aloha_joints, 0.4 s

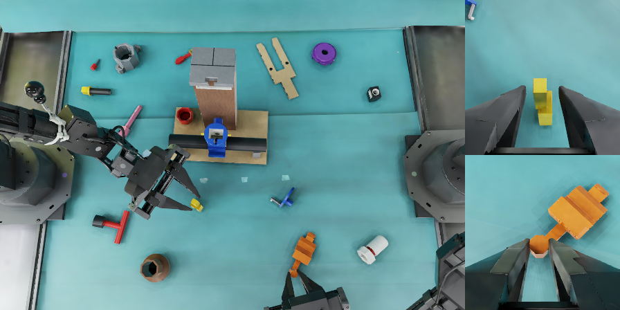R joints 47 40 -6 -37 91 133, -208 -113 30, 75 15 -65, 25 -97 7, 13. L joints 9 4 58 59 -42 -27, -58 96 67, -45 -74 -50, -85 53 -1, 25. Camera -158 -3 784, 26 2 -96, 0 -100 -2
[0.163, 0.073, 1.005, 1.022, -0.734, -0.477, 0.38, 0.828, 0.704, -0.109, -0.654, 1.591, 2.329, 0.20]

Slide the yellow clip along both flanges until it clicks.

[0.160, 0.069, 1.007, 1.013, -0.733, -0.477, 0.00, 0.828, 0.704, -0.109, -0.654, 1.591, 2.329, 0.00]
